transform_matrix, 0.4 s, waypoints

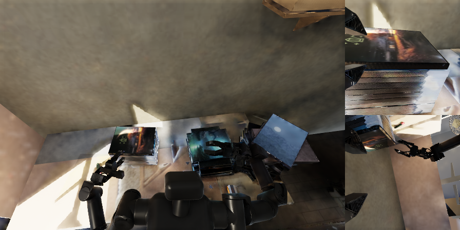R 371 -165 495, 9 100 0, 20 -2 98, 70. L 401 425 287, 84 -27 -47, -49 0 -87, 52. Camera -91 25 1397, 63 2 -78, 3 -100 -1
right matrix: -0.975 0.205 0.085 0.371 0.084 -0.015 0.996 -0.165 0.205 0.979 -0.002 0.495; gripper: 0.070
left matrix: -0.235 -0.489 0.840 0.401 -0.962 -0.005 -0.272 0.425 0.137 -0.872 -0.470 0.287; gripper: 0.052

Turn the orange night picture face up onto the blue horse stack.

right matrix: -0.975 0.205 0.086 0.372 0.085 -0.016 0.996 -0.165 0.206 0.979 -0.002 0.495
left matrix: -0.223 -0.486 0.845 0.368 -0.966 -0.005 -0.258 0.458 0.129 -0.874 -0.469 0.319
